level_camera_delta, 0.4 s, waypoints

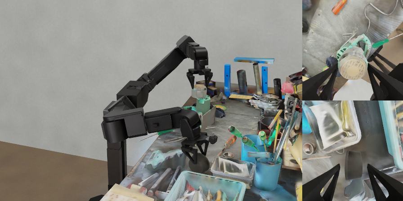R 196 724 1305, 27 96 -7, -63 12 -77, 68. L 251 570 1777, 4 99 -12, -97 0 -26, 73. Base. Camera 800, 0 34 94, 100 0 0

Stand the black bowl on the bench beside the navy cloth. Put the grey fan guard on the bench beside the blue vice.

R499504503500499500487 L500500500500500500496 B500500500
